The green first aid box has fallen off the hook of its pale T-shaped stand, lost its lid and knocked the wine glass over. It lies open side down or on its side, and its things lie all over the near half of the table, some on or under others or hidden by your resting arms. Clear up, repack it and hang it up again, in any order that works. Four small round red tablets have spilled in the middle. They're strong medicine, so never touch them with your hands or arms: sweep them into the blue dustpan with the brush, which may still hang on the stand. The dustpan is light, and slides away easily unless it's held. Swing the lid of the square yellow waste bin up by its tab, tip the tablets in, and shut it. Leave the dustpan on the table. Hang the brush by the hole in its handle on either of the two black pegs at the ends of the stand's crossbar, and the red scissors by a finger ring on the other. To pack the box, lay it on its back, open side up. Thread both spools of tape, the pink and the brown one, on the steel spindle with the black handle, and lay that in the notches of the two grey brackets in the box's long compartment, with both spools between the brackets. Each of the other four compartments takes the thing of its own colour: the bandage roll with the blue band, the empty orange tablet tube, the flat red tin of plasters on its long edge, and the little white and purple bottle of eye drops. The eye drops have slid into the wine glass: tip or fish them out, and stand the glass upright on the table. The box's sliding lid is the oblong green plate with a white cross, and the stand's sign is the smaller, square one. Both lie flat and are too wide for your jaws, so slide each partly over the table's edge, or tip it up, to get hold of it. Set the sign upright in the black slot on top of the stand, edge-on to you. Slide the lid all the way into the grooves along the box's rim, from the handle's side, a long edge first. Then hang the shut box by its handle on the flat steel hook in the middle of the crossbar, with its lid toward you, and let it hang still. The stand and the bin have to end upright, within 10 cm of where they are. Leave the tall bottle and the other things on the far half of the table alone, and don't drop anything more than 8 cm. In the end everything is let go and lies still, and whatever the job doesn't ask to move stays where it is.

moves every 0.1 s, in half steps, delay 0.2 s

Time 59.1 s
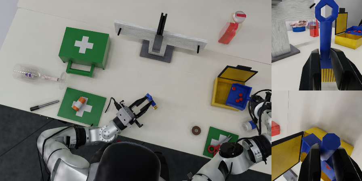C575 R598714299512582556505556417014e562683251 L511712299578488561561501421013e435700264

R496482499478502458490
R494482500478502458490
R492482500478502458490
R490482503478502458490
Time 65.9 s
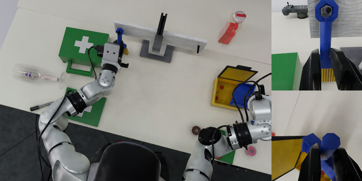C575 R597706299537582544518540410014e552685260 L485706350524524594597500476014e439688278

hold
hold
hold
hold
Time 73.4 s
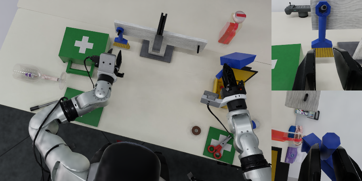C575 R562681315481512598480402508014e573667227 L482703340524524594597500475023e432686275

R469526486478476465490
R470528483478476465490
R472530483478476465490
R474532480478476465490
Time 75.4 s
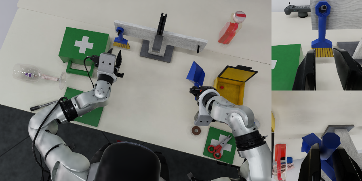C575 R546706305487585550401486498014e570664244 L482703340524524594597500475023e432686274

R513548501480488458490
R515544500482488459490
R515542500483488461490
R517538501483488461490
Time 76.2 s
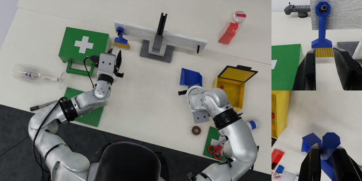C575 R548718306517592535405524482014e562667257 L482703340524524594597500475023e432686274

R515518502488492466490
R513512503489492468490
R515510502491492469490
R516508500491492469490
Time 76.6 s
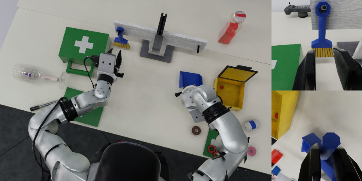C575 R549722306532590529412540474014e557668261 L482703340524524594597500475023e432686274

R515506500491490469490
R513504501491490469490
R515502502494492471490
R513508503494492472490
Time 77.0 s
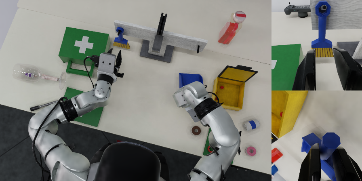C575 R550724306543586527420550468014e553669264 L482703340524524594597500475023e432686274

R513512503495494476490
R511514503496494478490
R511510501497496482490
R509510502499496488490
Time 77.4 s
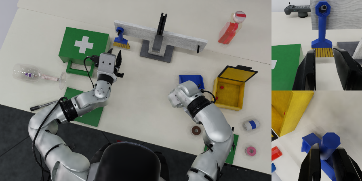C575 R551726307550582526425557465014e550671266 L482703340524524594597500475023e432686274

R509510502500498492490
R507514502500498494490
R504512501500498494490
R502508501498498494514e493494504
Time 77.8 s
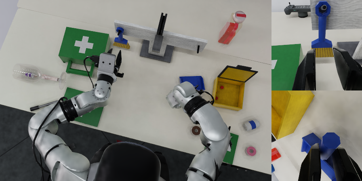C575 R552728307553581526428559464014e548672267 L482703340524524594597500475023e432686274

R501506498497498497514e493492504
R501506496497498497512
hold
hold
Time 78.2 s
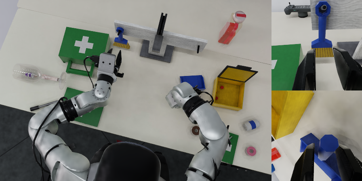C575 R552729307553580526428560465026e548672267 L482703340524524594597500475023e432686274

hold
hold
hold
hold
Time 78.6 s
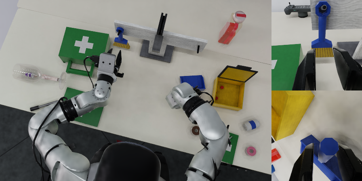C575 R553729307555580526429561464026e548672267 L482703340524524594597500475023e432686274

hold
hold
R483474492
R464450483
R466446481504512513507
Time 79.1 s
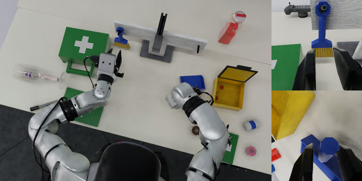C575 R552728307556579527430562464026e548670267 L482703340524524594597500475023e432686274

R477454484509526526507
R498462494518544536514
R503466503523550544511
R510466512527554544507
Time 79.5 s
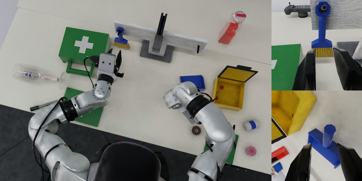C575 R549719304551583524420556477037e552667265 L482703340524524594597500475023e432686274

R513466515528556542500
R513466517528556542500e528478475
R516466519528556542500e528480474
R517464518528556542500
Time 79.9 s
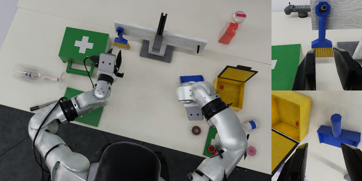C575 R553713306539589523408536514043e558664261 L482703340524524594597500475023e432686274

R516466519528556542500
R518460520531556543500
R519458522531556543500
R522456521531556543500
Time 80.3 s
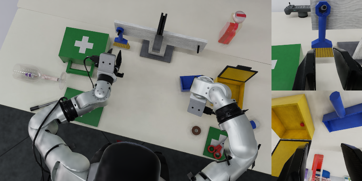C575 R557707309527592528413511549043e562661256 L482703340524524594597500475023e432686274

R522456521531556543500
R528454519531556543500
R528454519531556543500
R532454518531556543500
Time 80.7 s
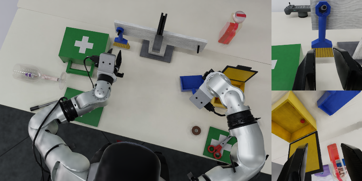C575 R562701312517592536435483574043e566661252 L482703340524524594597500475023e432686274

R538454516529558544500
R547458512528558542500
R554462508528558540500
R560472500524556535500
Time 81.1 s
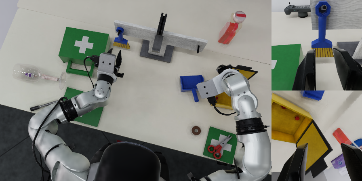C575 R568694314509588546469459586043e568661248 L482703340524524594597500475023e432686274

R560478498523552531500
R557486497520544526500
R553490496517540522500
R534492497510526514500
